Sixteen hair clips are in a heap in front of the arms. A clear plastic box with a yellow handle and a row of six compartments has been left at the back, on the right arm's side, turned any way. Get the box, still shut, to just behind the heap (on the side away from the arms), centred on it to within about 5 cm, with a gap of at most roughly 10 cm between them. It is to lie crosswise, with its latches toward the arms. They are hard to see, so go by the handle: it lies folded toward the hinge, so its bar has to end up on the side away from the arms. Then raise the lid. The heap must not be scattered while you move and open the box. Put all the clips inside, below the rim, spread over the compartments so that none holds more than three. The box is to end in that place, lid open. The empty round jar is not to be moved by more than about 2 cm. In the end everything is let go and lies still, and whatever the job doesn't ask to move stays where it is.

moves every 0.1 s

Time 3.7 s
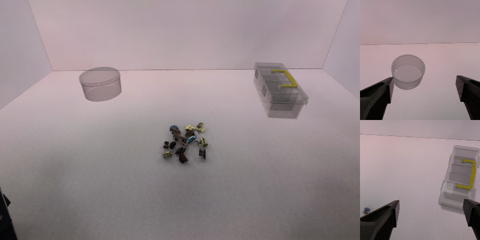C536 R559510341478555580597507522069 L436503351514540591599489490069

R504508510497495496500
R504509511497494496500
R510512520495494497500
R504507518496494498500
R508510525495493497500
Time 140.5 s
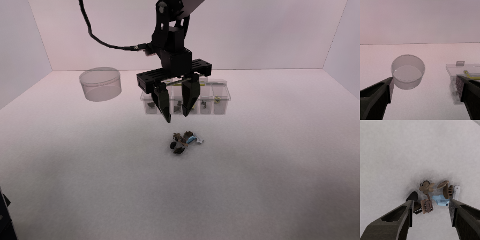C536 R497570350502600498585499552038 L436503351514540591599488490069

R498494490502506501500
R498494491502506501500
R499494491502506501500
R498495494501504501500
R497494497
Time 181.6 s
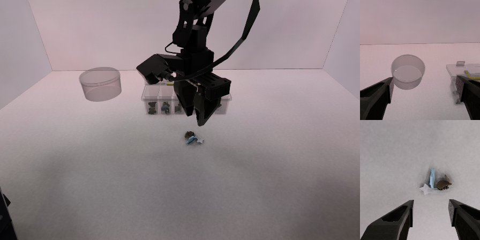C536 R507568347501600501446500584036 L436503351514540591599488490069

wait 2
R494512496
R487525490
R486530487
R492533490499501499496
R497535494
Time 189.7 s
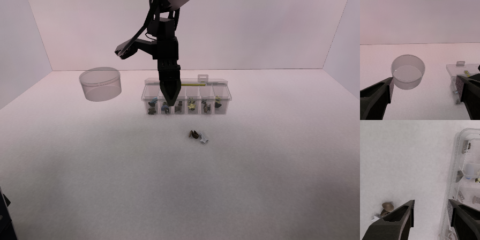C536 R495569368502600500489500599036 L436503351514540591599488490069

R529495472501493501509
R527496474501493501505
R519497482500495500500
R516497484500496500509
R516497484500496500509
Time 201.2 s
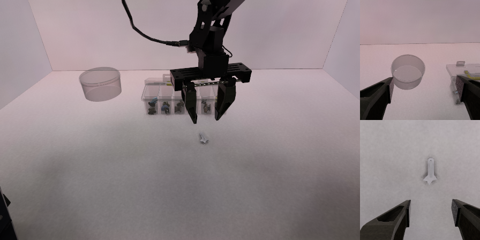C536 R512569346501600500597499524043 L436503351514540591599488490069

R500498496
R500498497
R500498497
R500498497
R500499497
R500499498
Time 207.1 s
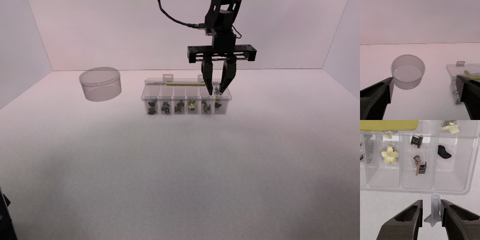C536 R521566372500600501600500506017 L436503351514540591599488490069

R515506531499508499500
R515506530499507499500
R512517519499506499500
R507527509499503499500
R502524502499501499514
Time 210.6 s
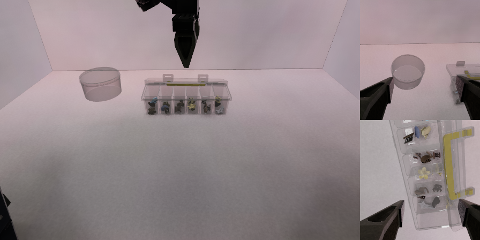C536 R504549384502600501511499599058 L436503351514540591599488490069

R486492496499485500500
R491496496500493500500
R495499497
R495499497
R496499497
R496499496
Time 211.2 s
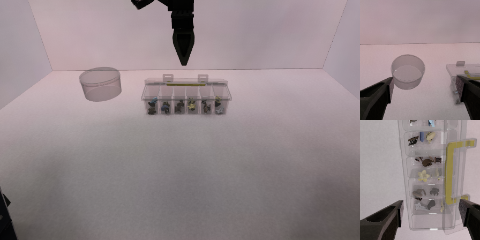C536 R502548384502600501502499600059 L436503351514540591599488490069

R496499496
R497499498
R499499498
hold
hold
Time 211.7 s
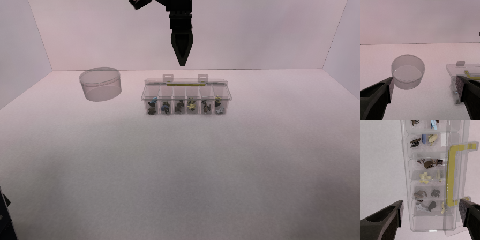C536 R501548383502600501502499600059 L436503351514540591599488490069

hold
hold
hold
hold
hold
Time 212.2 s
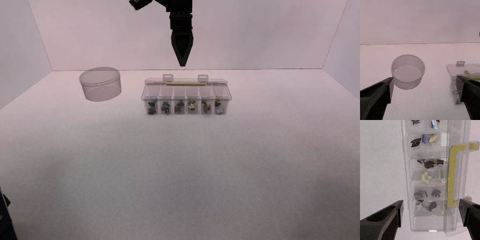C536 R501549383502600501501499600059 L436503351514540591599488490069

R500498501
hold
R500498501
hold
R499498500
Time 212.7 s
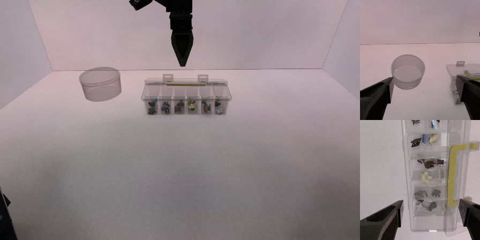C536 R501549383502600501501499600059 L436503351514540591599488490069

R500498501
done
